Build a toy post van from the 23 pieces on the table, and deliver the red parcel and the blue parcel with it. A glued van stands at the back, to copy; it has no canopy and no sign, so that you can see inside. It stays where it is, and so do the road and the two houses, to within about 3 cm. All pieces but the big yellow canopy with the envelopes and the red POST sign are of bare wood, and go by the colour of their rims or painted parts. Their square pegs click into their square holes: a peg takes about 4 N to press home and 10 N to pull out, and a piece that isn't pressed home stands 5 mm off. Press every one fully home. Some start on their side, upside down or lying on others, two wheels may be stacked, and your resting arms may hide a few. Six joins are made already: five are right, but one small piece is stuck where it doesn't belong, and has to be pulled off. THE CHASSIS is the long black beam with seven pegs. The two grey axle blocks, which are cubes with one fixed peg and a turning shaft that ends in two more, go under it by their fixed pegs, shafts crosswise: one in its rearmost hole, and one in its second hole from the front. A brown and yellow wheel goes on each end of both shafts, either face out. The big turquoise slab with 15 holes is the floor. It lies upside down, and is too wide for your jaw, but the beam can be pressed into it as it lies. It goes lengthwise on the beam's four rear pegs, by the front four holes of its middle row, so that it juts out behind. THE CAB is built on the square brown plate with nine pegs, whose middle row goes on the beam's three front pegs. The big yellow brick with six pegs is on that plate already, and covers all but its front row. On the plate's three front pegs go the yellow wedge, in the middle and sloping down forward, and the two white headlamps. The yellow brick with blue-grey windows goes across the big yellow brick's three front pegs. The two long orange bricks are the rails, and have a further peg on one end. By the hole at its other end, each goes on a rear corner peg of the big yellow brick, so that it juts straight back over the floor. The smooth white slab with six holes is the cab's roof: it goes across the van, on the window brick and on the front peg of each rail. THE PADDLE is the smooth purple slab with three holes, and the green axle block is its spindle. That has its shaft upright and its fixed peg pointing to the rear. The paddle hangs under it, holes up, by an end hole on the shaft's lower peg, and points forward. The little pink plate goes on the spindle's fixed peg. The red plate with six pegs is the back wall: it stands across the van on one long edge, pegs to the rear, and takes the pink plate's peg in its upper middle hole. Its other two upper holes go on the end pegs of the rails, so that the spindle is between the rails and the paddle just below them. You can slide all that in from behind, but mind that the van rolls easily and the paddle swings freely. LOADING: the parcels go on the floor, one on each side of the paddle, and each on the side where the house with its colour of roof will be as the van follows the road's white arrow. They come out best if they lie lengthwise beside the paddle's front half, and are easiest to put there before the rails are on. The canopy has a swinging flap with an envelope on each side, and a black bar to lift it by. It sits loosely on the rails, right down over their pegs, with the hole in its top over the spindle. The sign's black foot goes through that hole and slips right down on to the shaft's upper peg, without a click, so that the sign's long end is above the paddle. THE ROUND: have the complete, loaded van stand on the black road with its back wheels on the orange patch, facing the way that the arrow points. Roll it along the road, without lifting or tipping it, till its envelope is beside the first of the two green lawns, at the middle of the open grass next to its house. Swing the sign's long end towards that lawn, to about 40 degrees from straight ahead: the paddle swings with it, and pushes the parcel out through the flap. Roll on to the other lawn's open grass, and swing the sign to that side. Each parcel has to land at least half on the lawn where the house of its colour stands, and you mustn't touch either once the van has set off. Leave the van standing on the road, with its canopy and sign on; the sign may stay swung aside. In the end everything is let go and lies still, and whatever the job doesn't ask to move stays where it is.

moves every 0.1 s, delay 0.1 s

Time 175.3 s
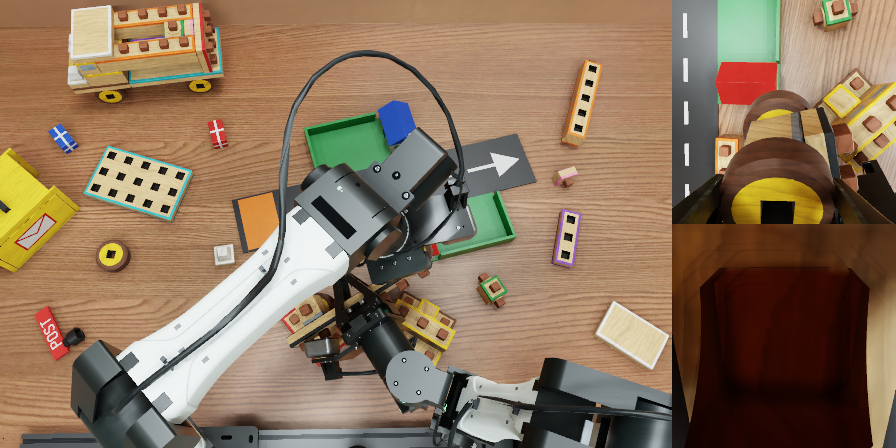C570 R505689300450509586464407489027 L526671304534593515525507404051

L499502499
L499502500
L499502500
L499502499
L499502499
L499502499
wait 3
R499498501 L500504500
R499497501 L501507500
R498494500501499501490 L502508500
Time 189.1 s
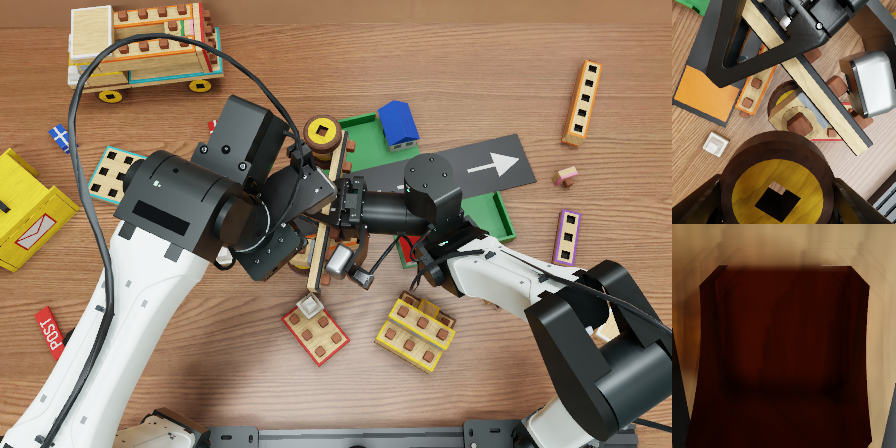C570 R490677319401511508489401496027 L490659304525595517557500418051

R495501492496490501490 L514492497502509496490
R495502497496494500490 L510490498502505496490
R495503501497496500490 L509490499502504496490
R496503502497498500490 L509490499502503496490
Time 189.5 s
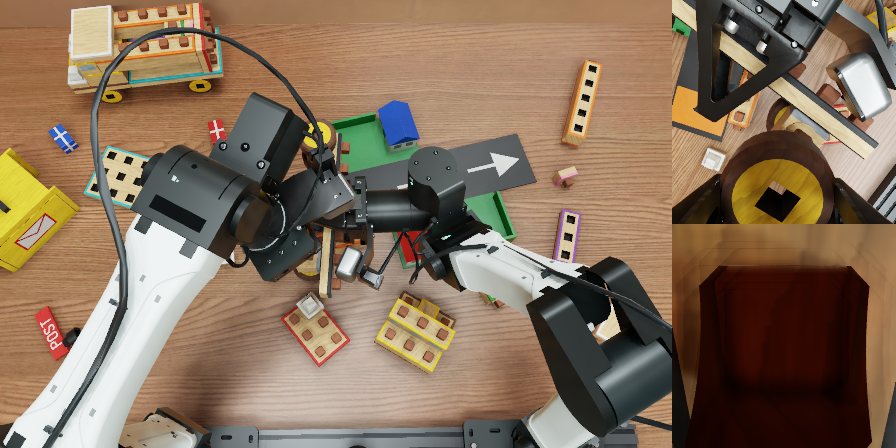C570 R489676317400510501490401497027 L491660303525595516553500415051

R497503502 L508490499502503496490
R498501501 L508490499502503495490
L507490500502503496490
L505492500502502497490
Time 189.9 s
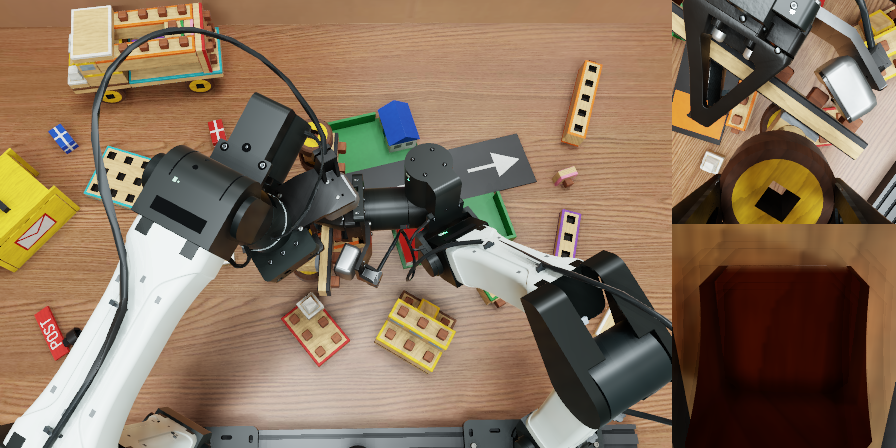C570 R489677318400510500490400499028 L493659303528595516552499414051

L503494500
L501498500
hold
hold
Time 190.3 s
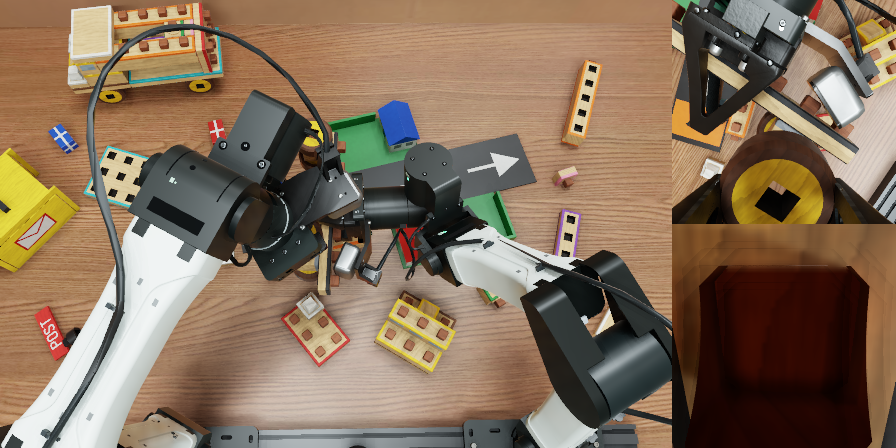C570 R489677318400510500490400499028 L494658303530594517551499414051

hold
L495499497
L491499495
L489499493
L490500493
L488503493
L487506492
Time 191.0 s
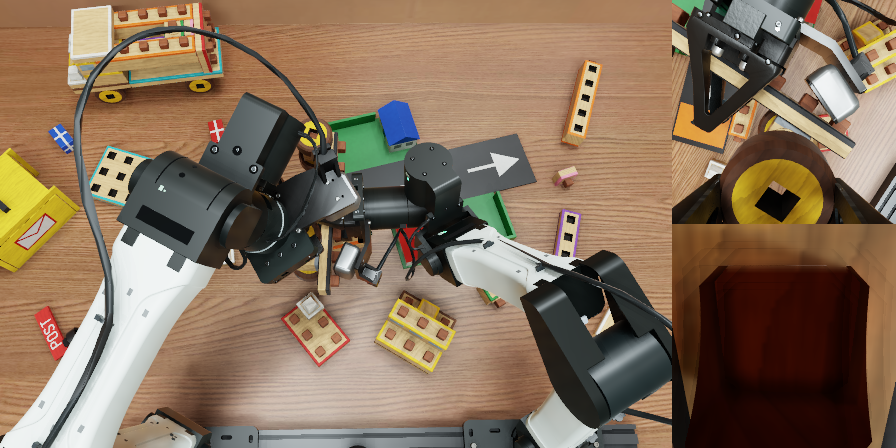C570 R489677318400510500490400499028 L493655302531593519549501413051

L486508491497499501490
L485507489497499501490
L487507490497499502490
L490508491496499502490
